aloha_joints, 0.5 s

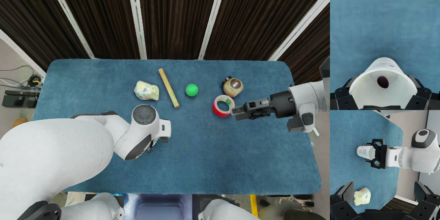R joints -29 -16 0 -141 45 83 84, 347 -226 327, -11 86 -51, -12 49 86, 85. L joints 17 1 -46 -162 6 162 7, 310 71 52, -1 3 -100, -100 -6 1, 66. Camera 141 -8 871, 36 2 -93, 6 -100 0
[0.296, 0.017, -0.808, -2.835, 0.099, 2.825, 0.119, 0.78, -0.500, -0.273, 0.001, -2.456, 0.784, 1.446, 1.469, 1.00]

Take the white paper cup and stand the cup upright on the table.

[0.307, 0.047, -0.810, -2.819, 0.110, 2.850, 0.105, 0.77, -0.500, -0.273, 0.001, -2.457, 0.784, 1.446, 1.469, 1.00]
